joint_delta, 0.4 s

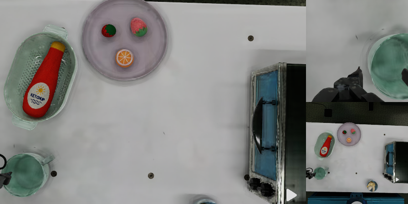R joints 38 21 13 -121 -6 138 74, 349 427 132, -4 -8 -100, -32 -94 9, 55. Camera 503 21 1061, 4 -2 -100, 2 -100 2

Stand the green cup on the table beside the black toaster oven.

R513503500498495516525499
